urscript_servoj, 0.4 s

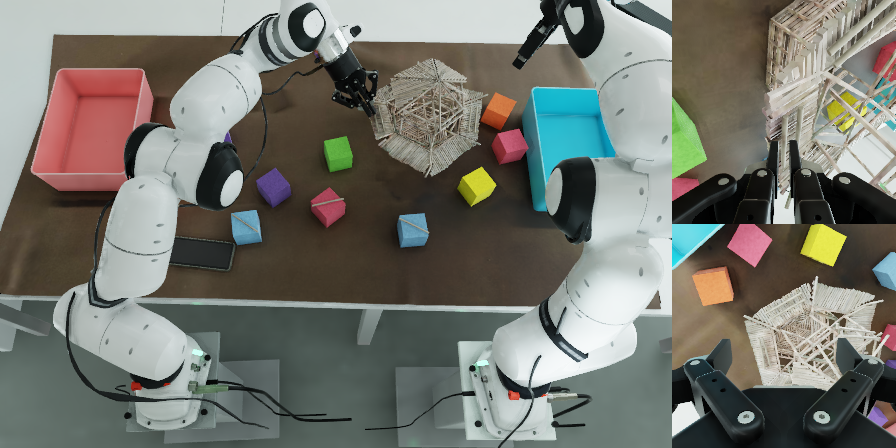R joints 11 11 -19 -82 17 86 121, 595 -382 338, -10 22 -97, -79 58 21, 88. L joints -27 47 -4 -60 -39 97 -20, 586 -63 147, -40 -55 -73, 16 -83 53, 11. Camera -175 9 1197, 39 0 -92, 3 -100 1
servoj([0.1956, 0.1939, -0.3278, -1.4358, 0.2948, 1.5084, 2.1091]) # right
rq_move(0) # right
servoj([-0.4753, 0.8207, -0.0647, -1.0495, -0.6792, 1.6852, -0.3425]) # left
rq_move(224) # left

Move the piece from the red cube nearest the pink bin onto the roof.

servoj([-0.4433, 0.6254, -0.0168, -1.3013, -0.6482, 1.7122, -0.2449]) # left
rq_move(151) # left
